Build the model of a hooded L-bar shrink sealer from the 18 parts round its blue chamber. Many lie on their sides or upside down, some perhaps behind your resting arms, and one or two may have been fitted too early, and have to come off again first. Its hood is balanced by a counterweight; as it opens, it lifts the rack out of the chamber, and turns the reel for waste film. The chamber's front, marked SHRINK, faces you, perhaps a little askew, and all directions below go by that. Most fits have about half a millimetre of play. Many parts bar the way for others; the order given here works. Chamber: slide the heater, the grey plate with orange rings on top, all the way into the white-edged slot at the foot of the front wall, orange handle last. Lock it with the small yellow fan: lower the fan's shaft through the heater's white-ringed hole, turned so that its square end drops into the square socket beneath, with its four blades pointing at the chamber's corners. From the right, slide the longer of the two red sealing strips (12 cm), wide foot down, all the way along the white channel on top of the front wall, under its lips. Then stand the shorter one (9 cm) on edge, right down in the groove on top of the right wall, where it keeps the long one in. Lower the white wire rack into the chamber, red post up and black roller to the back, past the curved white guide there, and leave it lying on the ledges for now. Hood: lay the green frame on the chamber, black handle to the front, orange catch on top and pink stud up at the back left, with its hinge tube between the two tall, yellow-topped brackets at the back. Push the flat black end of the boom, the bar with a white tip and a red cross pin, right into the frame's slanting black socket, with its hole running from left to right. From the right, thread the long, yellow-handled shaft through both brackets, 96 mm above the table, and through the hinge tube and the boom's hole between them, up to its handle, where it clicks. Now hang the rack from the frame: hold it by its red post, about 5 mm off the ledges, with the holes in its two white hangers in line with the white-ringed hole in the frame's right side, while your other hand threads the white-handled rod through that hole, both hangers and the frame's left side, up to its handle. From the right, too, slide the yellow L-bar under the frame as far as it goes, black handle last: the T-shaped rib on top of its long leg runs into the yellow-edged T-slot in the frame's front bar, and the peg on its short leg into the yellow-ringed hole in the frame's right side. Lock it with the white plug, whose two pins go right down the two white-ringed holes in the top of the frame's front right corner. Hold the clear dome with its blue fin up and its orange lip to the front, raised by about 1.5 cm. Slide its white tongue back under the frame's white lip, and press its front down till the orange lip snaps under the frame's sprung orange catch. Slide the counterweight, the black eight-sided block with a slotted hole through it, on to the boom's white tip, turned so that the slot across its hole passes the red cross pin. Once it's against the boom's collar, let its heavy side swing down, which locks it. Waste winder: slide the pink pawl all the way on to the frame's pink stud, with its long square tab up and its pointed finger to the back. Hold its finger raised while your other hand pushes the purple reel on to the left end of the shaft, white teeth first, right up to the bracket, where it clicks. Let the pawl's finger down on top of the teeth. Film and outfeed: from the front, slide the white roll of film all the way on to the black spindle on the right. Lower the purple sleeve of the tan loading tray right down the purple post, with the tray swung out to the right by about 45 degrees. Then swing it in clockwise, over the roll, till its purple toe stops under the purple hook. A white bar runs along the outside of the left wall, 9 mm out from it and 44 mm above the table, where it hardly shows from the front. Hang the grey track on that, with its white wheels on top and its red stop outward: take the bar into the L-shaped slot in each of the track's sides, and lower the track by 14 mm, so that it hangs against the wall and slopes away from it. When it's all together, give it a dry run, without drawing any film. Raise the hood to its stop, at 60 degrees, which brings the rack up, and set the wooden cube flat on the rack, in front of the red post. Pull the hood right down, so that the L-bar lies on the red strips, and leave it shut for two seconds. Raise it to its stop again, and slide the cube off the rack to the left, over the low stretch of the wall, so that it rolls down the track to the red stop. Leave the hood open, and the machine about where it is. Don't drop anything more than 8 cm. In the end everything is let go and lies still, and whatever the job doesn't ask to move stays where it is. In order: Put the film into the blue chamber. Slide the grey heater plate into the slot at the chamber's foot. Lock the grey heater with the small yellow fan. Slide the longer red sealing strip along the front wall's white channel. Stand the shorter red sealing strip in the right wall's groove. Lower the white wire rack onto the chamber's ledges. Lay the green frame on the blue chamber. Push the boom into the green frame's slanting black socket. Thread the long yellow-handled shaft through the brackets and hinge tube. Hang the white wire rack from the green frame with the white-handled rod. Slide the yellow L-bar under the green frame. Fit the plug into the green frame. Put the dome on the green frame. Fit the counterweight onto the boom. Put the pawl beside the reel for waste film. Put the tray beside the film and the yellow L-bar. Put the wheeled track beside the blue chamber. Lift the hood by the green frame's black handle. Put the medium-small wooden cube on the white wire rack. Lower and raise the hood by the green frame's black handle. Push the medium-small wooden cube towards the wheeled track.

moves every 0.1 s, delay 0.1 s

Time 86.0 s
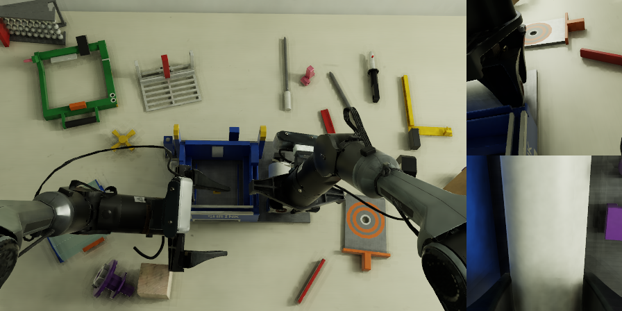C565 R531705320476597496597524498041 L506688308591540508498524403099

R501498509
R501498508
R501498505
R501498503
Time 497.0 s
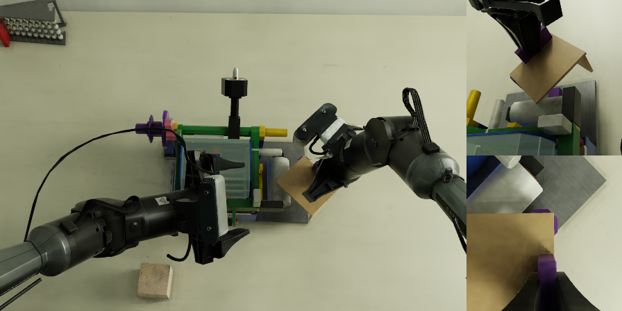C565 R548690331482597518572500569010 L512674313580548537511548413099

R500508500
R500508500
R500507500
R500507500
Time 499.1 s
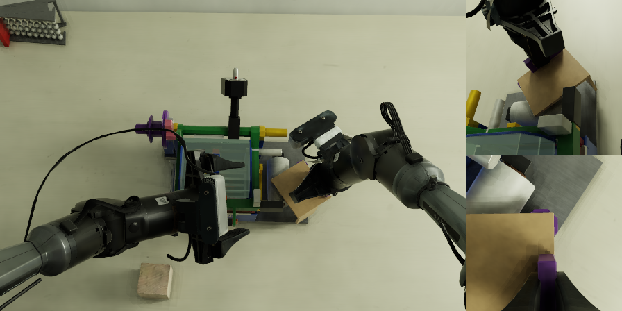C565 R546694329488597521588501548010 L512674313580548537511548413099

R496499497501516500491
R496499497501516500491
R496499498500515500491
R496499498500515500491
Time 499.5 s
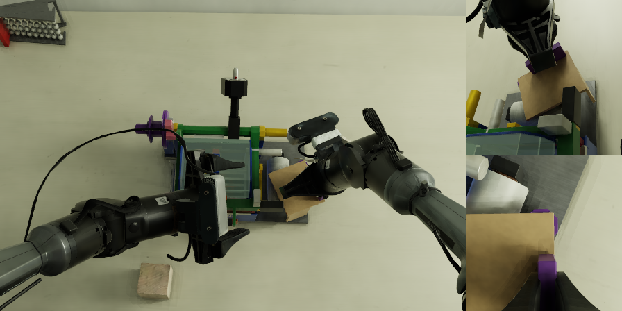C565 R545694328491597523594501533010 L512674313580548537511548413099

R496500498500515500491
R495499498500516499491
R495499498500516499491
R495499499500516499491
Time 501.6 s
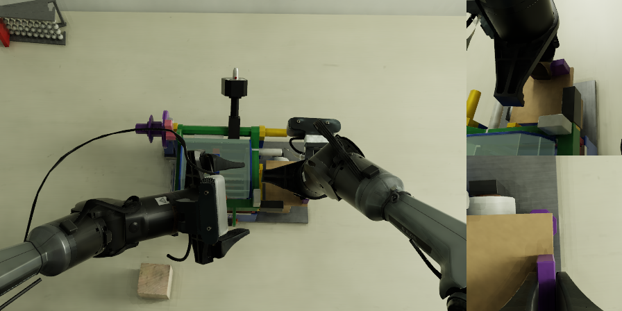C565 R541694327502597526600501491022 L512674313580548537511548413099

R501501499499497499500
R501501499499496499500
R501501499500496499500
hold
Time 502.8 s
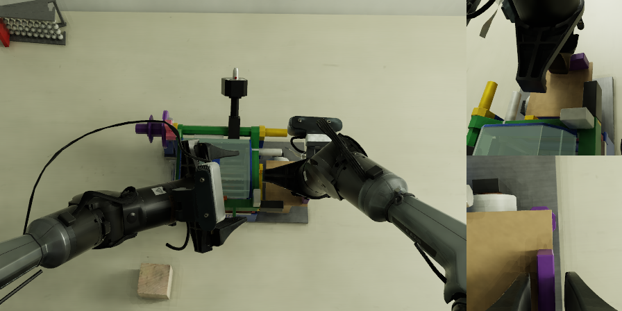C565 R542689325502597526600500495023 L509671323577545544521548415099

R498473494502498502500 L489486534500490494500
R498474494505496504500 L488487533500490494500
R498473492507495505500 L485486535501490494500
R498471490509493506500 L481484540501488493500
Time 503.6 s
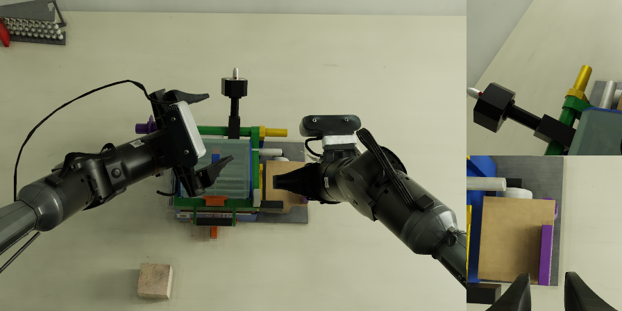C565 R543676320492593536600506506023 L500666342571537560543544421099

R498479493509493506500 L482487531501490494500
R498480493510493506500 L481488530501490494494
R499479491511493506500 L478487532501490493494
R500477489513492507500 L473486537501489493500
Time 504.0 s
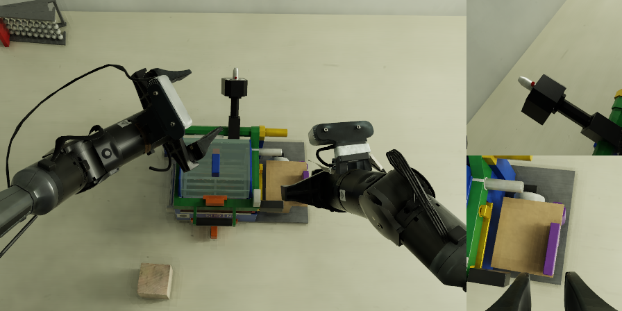C565 R543670317484588545598510515023 L494663353566533567554542427094

R500481492510494506500 L478488528501491494500
R499481492511494505514 L477490527501491494492
R500480491512494505514 L474490529501490493492
R502478489514494506507 L469490534502488493500
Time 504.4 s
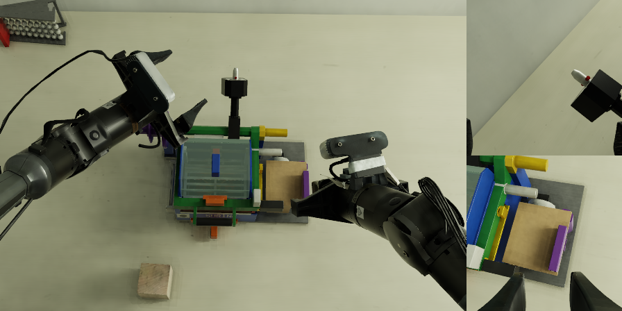C565 R543664314476582552596513523036 L486661362561529574563538433086

R501482492511495505500 L475490527502491494500
R501482492512494504516 L474492526502491494492
R501481490513494505516 L471493527502491494492
R501479488515493505508 L465494530501489494500
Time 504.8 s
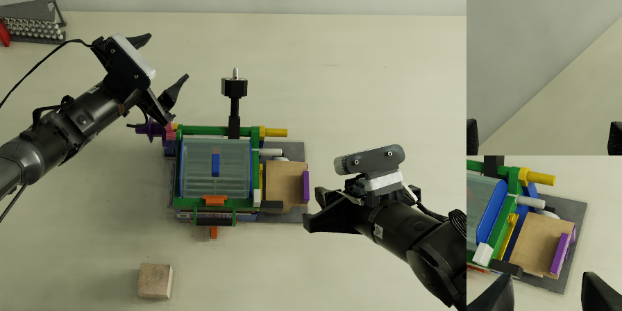C565 R545659310470573562594512532051 L476660372553525581574534442079

R500484491511495505500 L472494523501491495500
R501484491512495504517 L471496522501491495492
R502483489513495504517 L468498523501491495492
R503481487515494505508 L462499527501490494500
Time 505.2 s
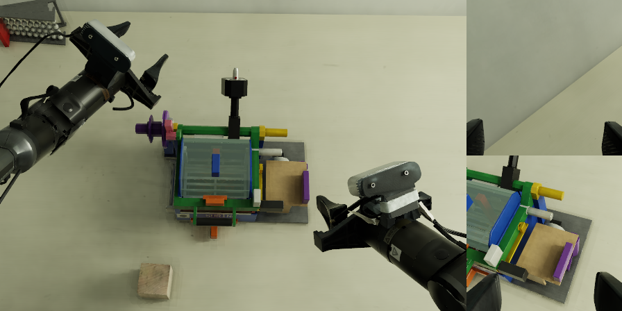C565 R546655307464565567592512538067 L469661378547524585580531448072

R502485491512495504500 L470498521501492495500
R502485491513496503516 L469499519501492495492
R502484490514496504516 L467501519501491495492
R504483488515496505508 L461503522501490495500
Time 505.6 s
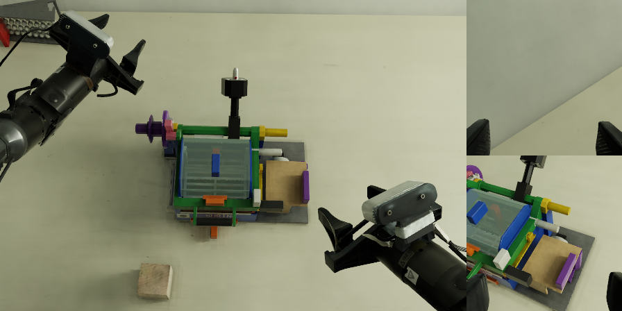C565 R547652303459555573589508544083 L459663384539522589585527455064

R503486492512497504500 L469502517501492496500
R503487491513496503516 L468503516500492496492
R503486490515496503517 L466505516500491496492
R505485487517496503508 L460507518500490495500
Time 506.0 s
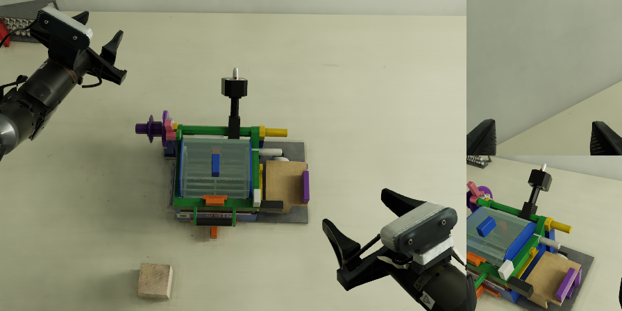C565 R549648299454542578587504549098 L447667390530523592591522465057

R503487491513497502500 L468504514501492496500
R501490495508499502500 L468505513501492496492
R499493498504500502500 L466507513501492496492
R499494499503500503500 L460510515500491496500
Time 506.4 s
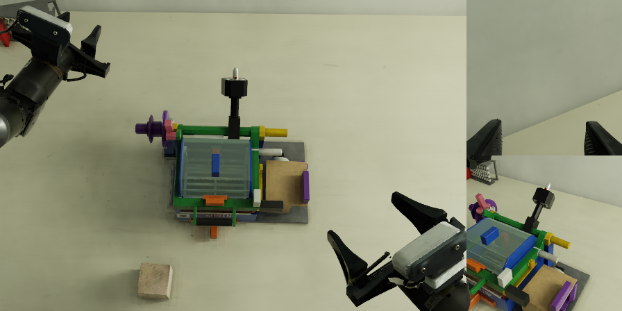C565 R549646298452536580586499551099 L438671394524523594594519471049

R499495499502500502500 L467507511500492497500
R499496499 L467507510501492496492
R499496499 L465509510501491496492
R499497500 L460512511501490496500
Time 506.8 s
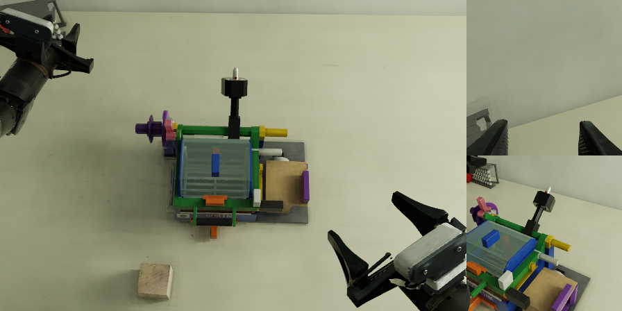C565 R549645297452535581586500551099 L428676397516524596597514480042

R499498500 L468508508501493497500
L467508507501493497492
L465510507501492497492
L460513508501490496500
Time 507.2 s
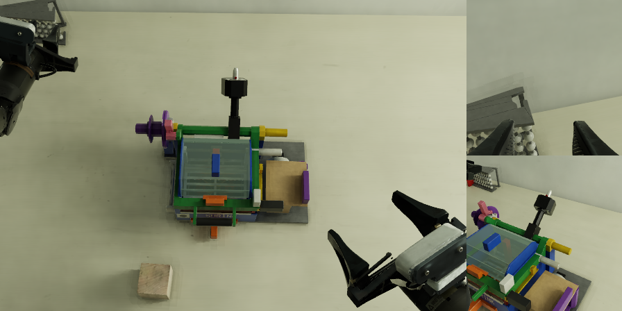C565 R549645297452534581586500551099 L416683399508525596599510489035

L468509506501492497500
L467509505501492497495
L465510504501492497495
L461512504501491496500
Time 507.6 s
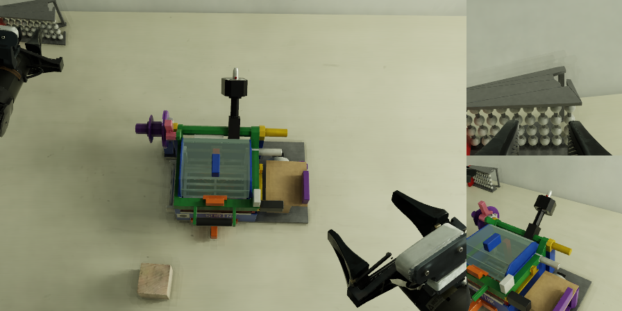C565 R549645297451534581586500551099 L407688401501526596600507497030

L467509503501493497500
L471507502502493497500
L476505502502494498500
L478504501502495498500
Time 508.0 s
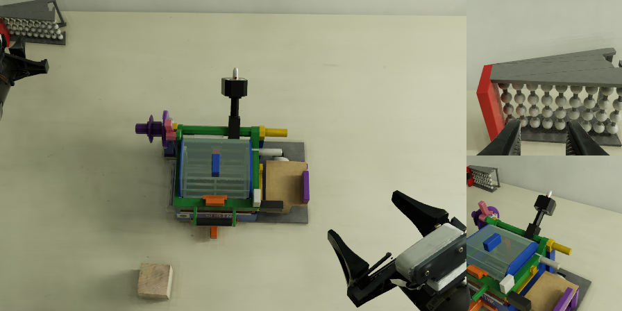C565 R549645297451534581586500552099 L397694401494528596600503506030

L480503501502495499500
L482501501502496499500
L484499502502497499500
L486498502502497499500
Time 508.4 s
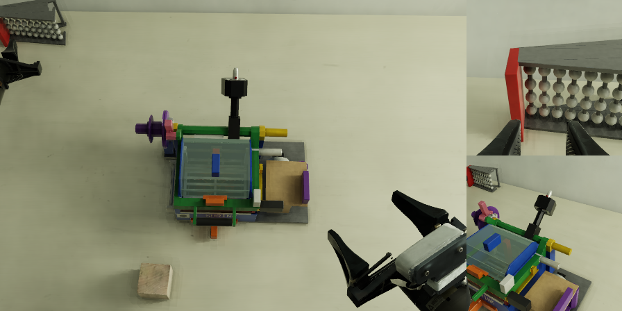C565 R549645297451534581586500552099 L393697400491528595600501509030

L487497502502497500500
L488498501502497500500
L487498501502497500500
L489497501
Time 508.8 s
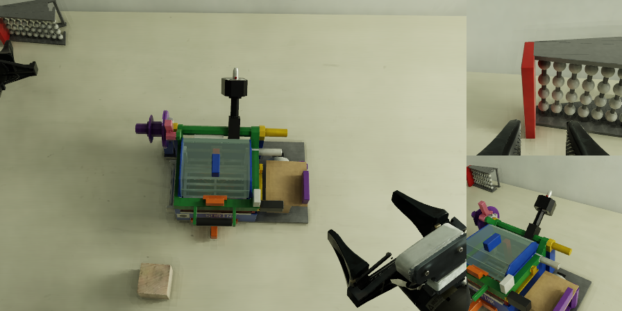C565 R549645297451534581586500552099 L390698400489528595599500512030

L492495502
L494493502
L495492502
L495493502
L495493502
L496494501
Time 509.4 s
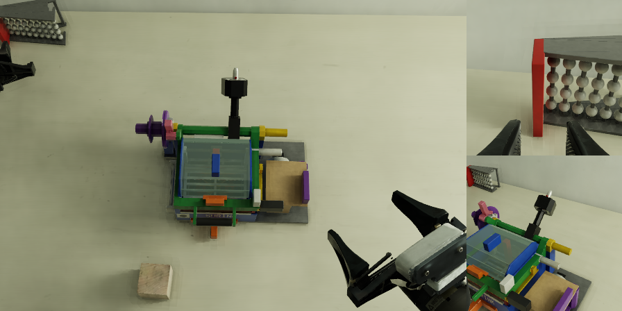C565 R549645297451534581586500552099 L389698401488527595599500513030

L497496501
L499497501
L500498500
L500499500
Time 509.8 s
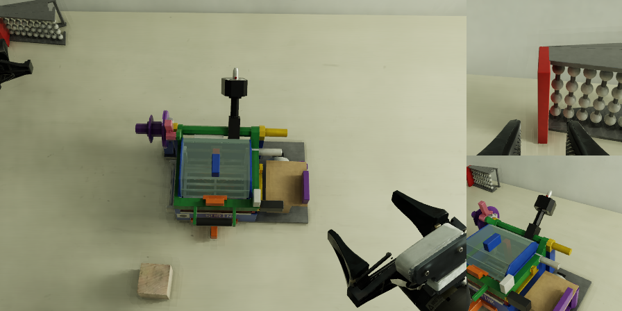C565 R549645297451534581586500552099 L388697401487527596599500513030

hold
L500501508
L500503516500501500500
L500507524
L500513527
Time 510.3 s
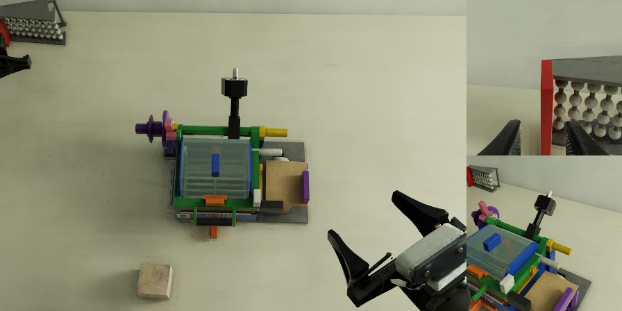C565 R549645297451534581586500552099 L386696406486524596599501514030

L500515524497501499500
L504514520497502499500
L505512516497502499500
L506511514497502499500
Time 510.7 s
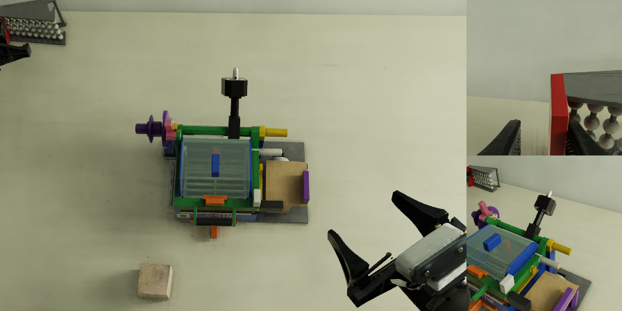C565 R549645297451534581586500552099 L385698413487524596599500514030

L506510509497502500486
L506508504498501500486
L506507501498501500493
L505507500
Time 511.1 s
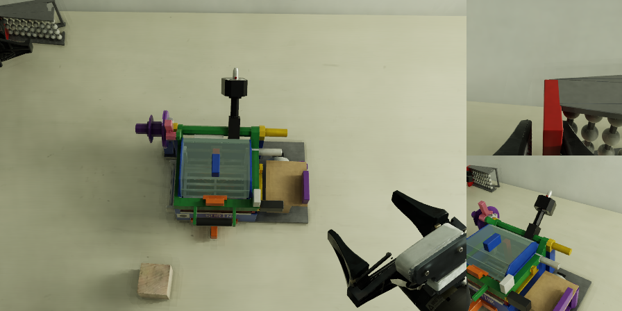C565 R549645297451534581586500552099 L385699415487525596599500513017

L505507500
L505507500
L504506500498501500491
L503504500498501500491
L502502500
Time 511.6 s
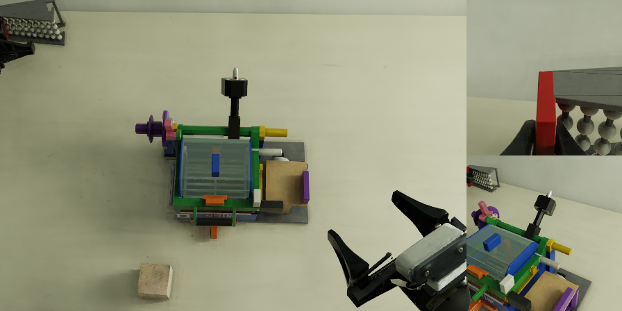C565 R549645297451534581586500552099 L386700415488526596599500513009

hold
hold
hold
L501501500500500500491
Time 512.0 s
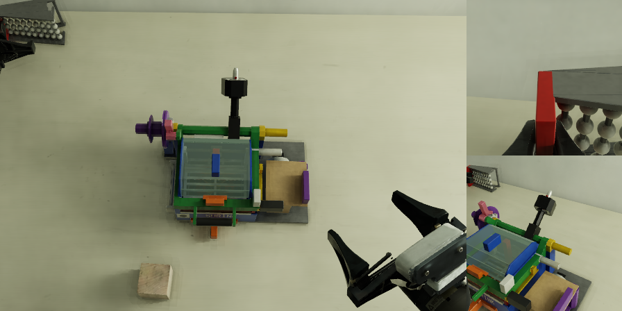C565 R549645297451534581586500552099 L386700415488526596599500513009

L501501500500500500491
L500501500500500500491
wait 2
L501492499
L501482499
L501470499
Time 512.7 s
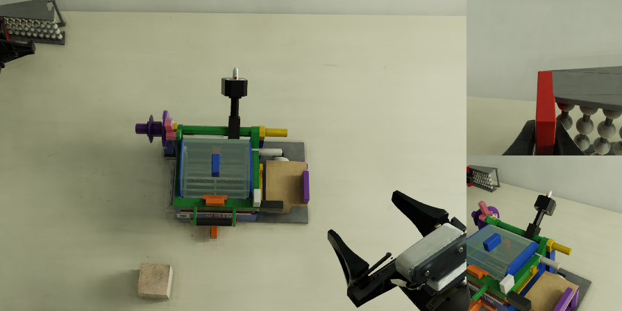C565 R549645297451534581586500552099 L386700414488528595599500513009

L500458500
L499462501503500499491
L499469502504500499491
L498479502504500499491
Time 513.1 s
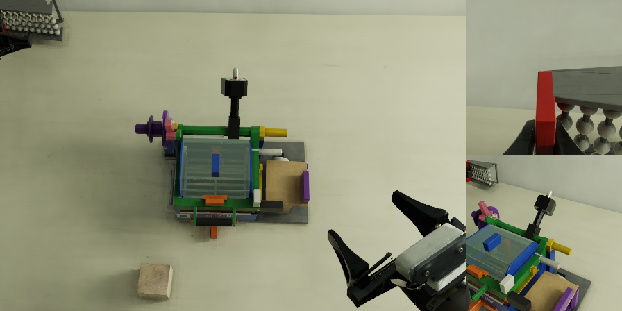C565 R549645297451534581586500552099 L387693414488530595599502512009

L498485502504499499491
L498485502504499499491
L498484502505500499491
L498485502504500499491
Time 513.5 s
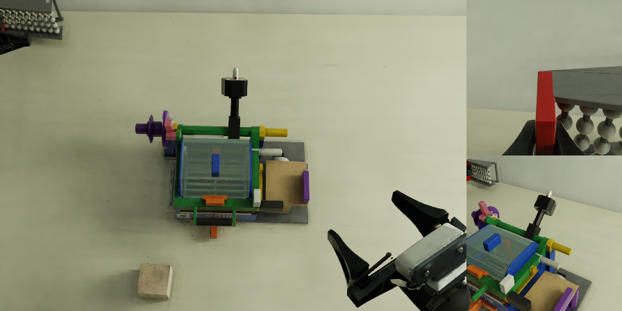C565 R549645297451534581586500552099 L387693414488530595599501512009

L498487502504500499491
L499491501
L499495501
L499498501
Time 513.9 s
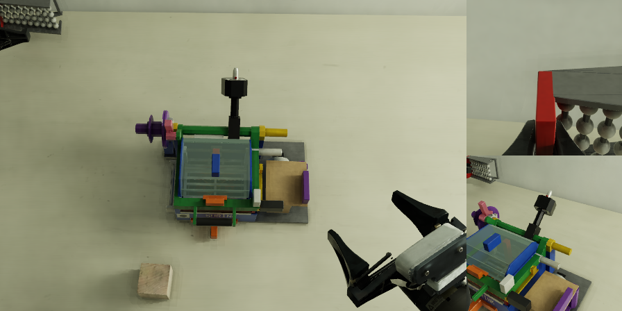C565 R549645297451534581586500552099 L387690415489527596599500512009

hold
hold
hold
hold
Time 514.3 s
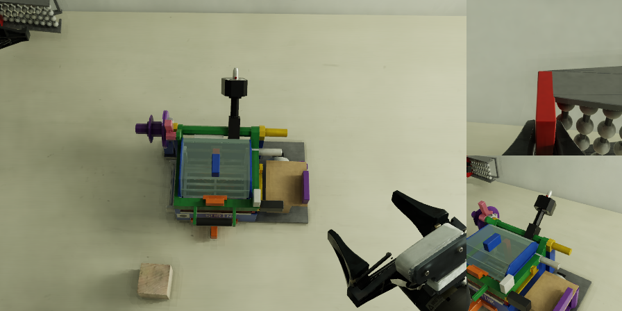C565 R549645297451534581586500552099 L387689415489527596599500512009

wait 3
R496500500497500502500 L510494499498500500491
R492501501495501504500 L519487499497500499491
R490501502491502506500 L528480496495501498491
R490501503489503508500 L537477495495501498491
R490500503488504508500 L539477493494501497491
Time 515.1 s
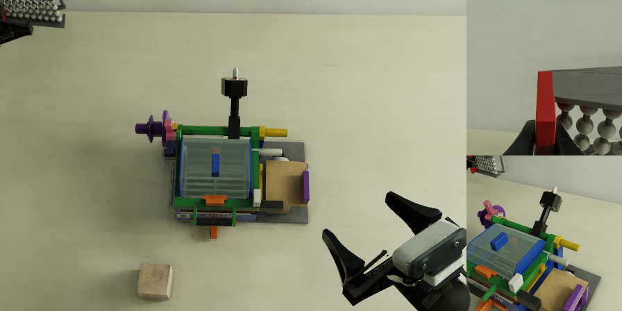C565 R546645298450537578586511550099 L395682414490529595599500511009

R493500502491503506500 L530486493494501498491
R492501503491503506500 L529490489493500497491
R492501503490503507500 L531492486492500496491
R490501503488503508500 L534491483491501496491
